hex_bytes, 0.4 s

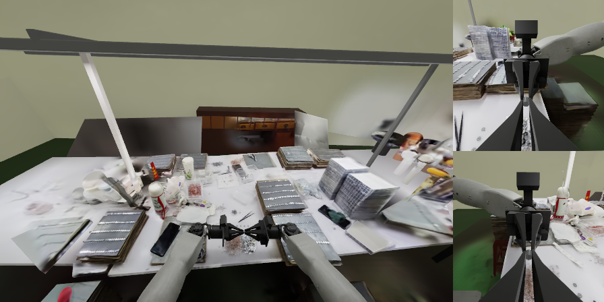R 115 687 392, -100 0 0, 0 0 100, 8. L 88 688 392, 100 1 1, 1 -1 -100, 8. Base. Camera 828, 1 52 86, 100 -2 0

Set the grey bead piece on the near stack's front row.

803805800800800800F6F802801806800800800B02800800800
